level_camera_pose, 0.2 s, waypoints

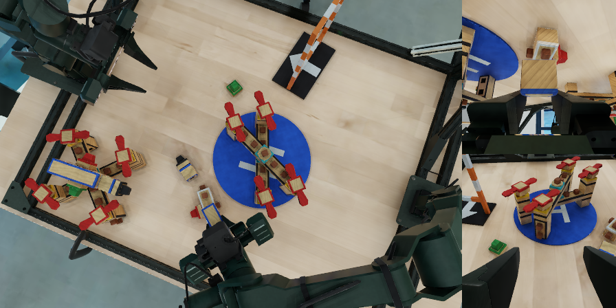R -177 567 241, 81 48 -33, -38 0 -93, 48. L -38 662 -51, -34 73 59, -86 1 -51, 31. Camera 766, -1 99 15, 100 1 0
R456642310581548467462500407048 L490666237466573559414501449031

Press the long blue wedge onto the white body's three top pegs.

R456642310581548467462500407049 L486667243474572564408501461021
